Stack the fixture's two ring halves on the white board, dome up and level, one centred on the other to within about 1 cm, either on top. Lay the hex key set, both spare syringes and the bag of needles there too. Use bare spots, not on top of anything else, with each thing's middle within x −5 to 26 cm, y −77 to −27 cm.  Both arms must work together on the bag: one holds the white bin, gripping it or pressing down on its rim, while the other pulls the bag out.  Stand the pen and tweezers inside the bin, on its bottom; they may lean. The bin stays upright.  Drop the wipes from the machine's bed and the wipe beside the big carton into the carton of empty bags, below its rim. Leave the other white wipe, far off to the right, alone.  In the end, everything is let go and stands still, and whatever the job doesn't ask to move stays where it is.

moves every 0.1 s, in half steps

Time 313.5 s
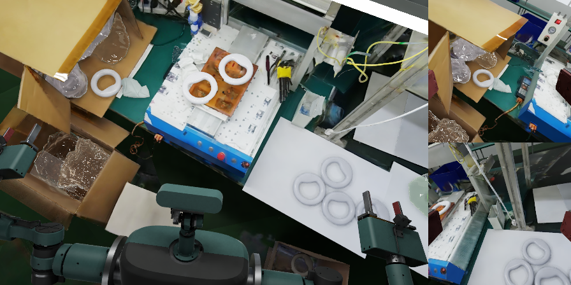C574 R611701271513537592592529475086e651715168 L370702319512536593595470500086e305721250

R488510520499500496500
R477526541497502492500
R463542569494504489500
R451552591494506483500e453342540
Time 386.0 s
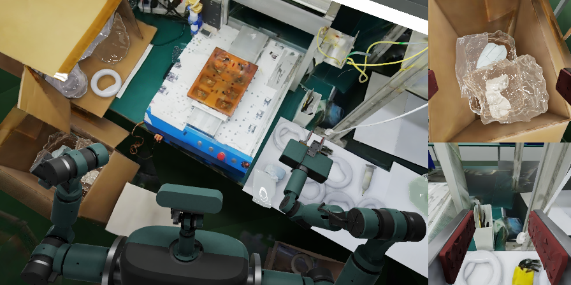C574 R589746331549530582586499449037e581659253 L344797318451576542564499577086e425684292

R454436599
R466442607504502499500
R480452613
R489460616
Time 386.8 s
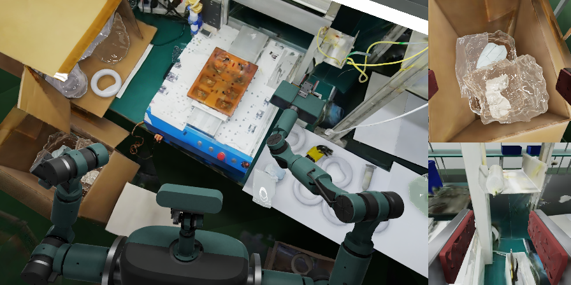C574 R583728371550527582585500448037e578665262 L344797318451576542564499577086e425684292

R499494522
R499498506
hold
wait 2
R508506515
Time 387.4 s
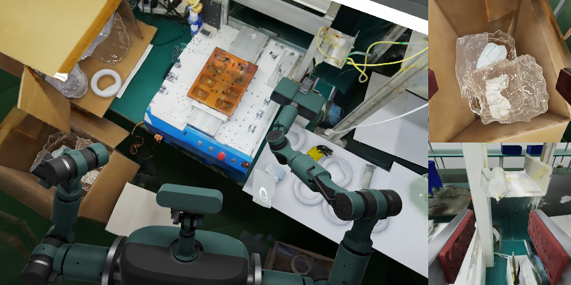C574 R583728374550528582585500448037e578666263 L344797318451576542564499577086e425684292

R516516530
R524520547
R532520560498498500500
R531516554
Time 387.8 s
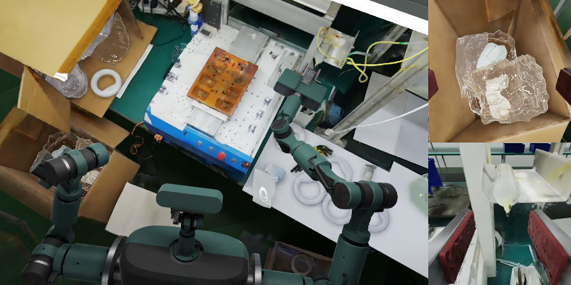C574 R586731383549528583586500449037e579671268 L344797318451576542564499577086e425684292

R528510545
R522506533
R517504526
R508502515500500500472
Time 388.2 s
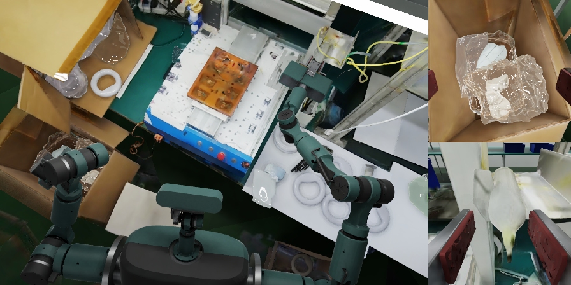C574 R591733391549528582586500449031e581676273 L344797318451576542564499577086e425684292

R502502504500500500472
R500500500500500500484
R500500500500500500485
R500500500500500500485
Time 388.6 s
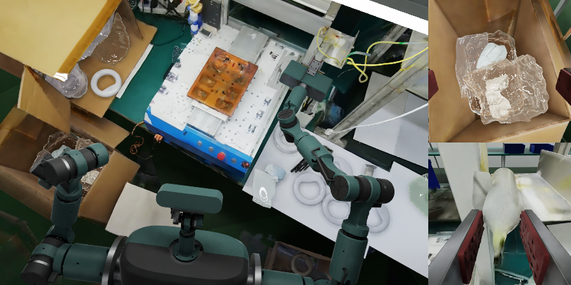C574 R592733392549528583586500449025e581676272 L344797318451576542564499577086e425684292

hold
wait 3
R489492479
R478482458
R462484426
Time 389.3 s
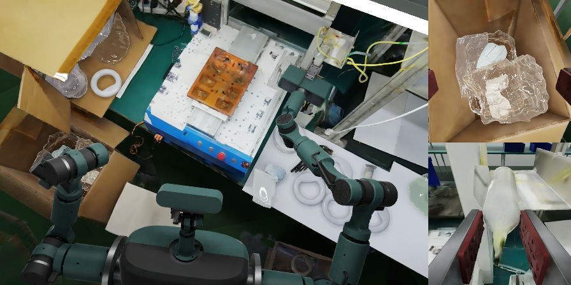C574 R589732385549529582586500449025e581672269 L344797318451576542564499577086e425684292

R449492400
R445500390
R449500386
R475526388502496500490
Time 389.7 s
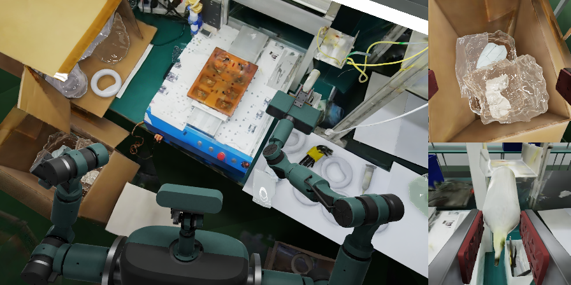C574 R578733361548529583587501450025e576662259 L344797318451576542564499577086e425684292

R502552391
R514564393498496498490
R519564397498494498490e517504504
R531568401e521516519
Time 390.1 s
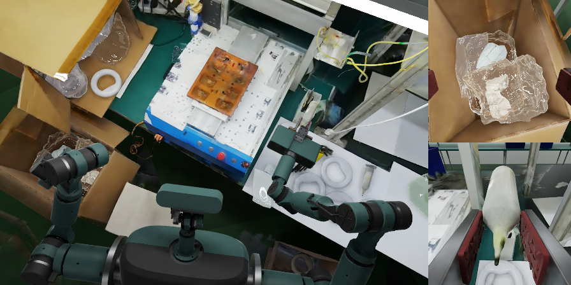C574 R580744340546529584588501452025e577661256 L344797318451576542564499577086e425684292

R540572406498496500490
R554574416
R567574425496496501490
R578574435
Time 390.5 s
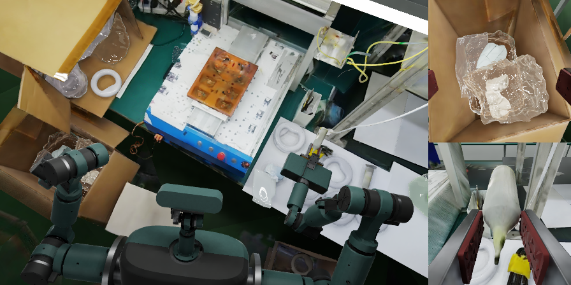C574 R594762320543530585589501454025e583671266 L344797318451576542564499577086e425684292

R588574444494500501490
R592574448494500501490
R592572450496500501490e578584540
R596570451494500501490e586582525
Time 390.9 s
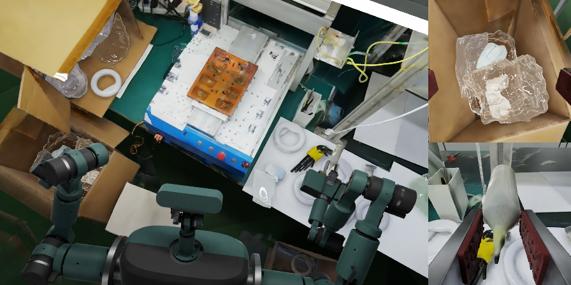C574 R611776310543533584589500455025e595685275 L344797318451576542564499577086e425684292

R601568455
R604562460496500501490
R608560464
R611554471498502500490e580546478
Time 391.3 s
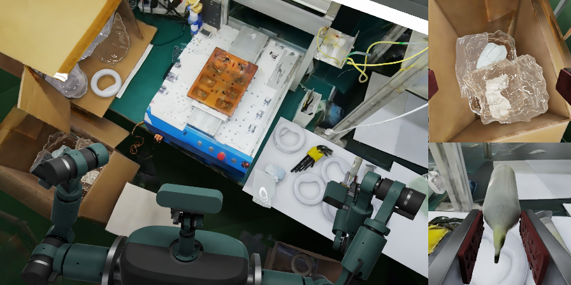C574 R637791301543535583589500454025e612702276 L344797318451576542564499577086e425684292

R614550475e580536467
R616546481
R621544482
R615544485
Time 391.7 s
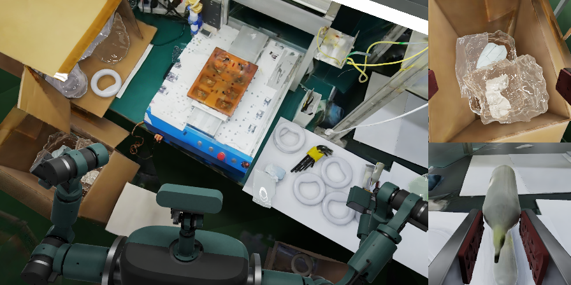C574 R663800298543535583589500454025e626710270 L344797318451576542564499577086e425684292

R611544488e554536465
R573550490e545542472
R539558493
R518550496
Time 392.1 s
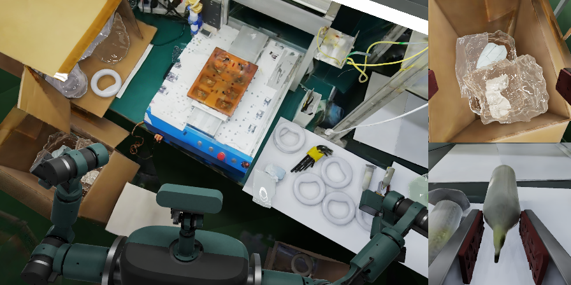C574 R677812296543535583589500454025e634720266 L344797318451576542564499577086e425684292

R506540497
R500522500
R500504498
hold
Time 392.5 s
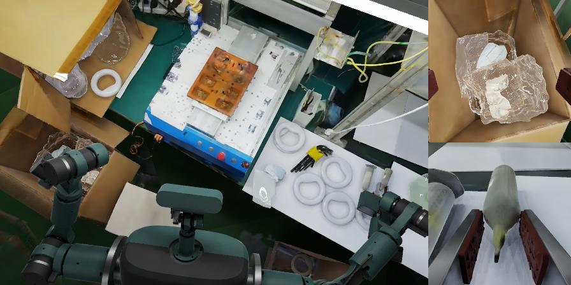C574 R677816296543536583589500454025e634725266 L344797318451576542564499577086e425684292

hold
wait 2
R500500500500500502514
R500500500500500502512
hold
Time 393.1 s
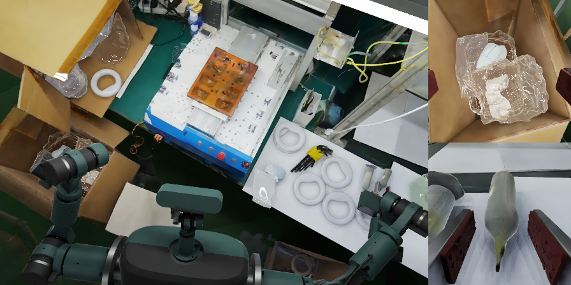C574 R677816296543535583589501454037e634724266 L344797318451576542564499577086e425684292

hold
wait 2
R495478495
R493454489
R473430475496500501500
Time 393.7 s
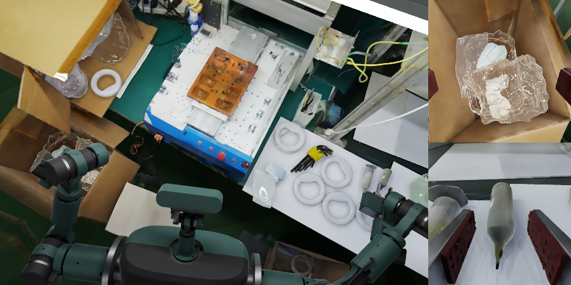C574 R676809293544537582588500453037e634717265 L344797318451576542564499577086e425684292

R453412462490500503500
R440410459489500507500
R432416456489500507500e463388479
R436428460489498506500e461404479
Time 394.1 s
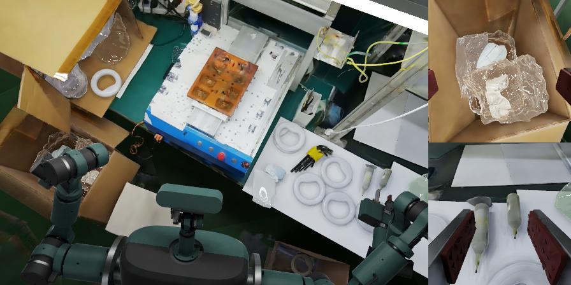C574 R664793285541544579589500454037e628697263 L344797318451576542564499577086e425684292

R447438467491500505500
R461456477494500503500
R474470485496500502500
R487486494
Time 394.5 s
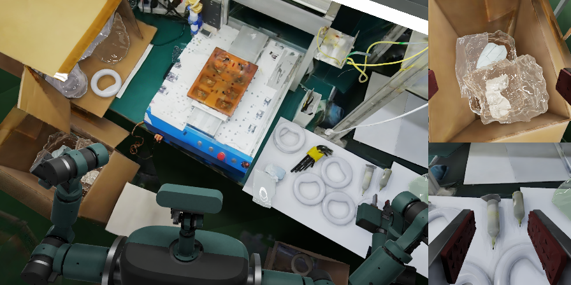C574 R655782279540550577589500454037e620684261 L344797318451576542564499577086e425684292

R498496500
hold
hold
hold
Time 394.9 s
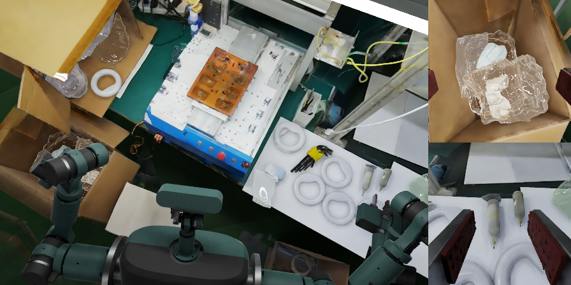C574 R655782279540550577589500454037e619684261 L344797318451576542564499577086e425684292

hold
hold
hold
hold
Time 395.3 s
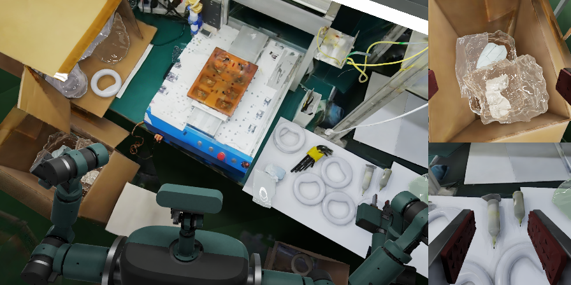C574 R655782279540550577589500454037e619684261 L344797318451576542564499577086e425684292

hold
hold
hold
hold
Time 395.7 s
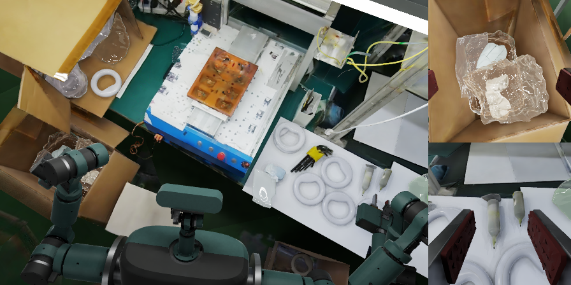C574 R655782279540550577589500454037e619684261 L344797318451576542564499577086e425684292

done
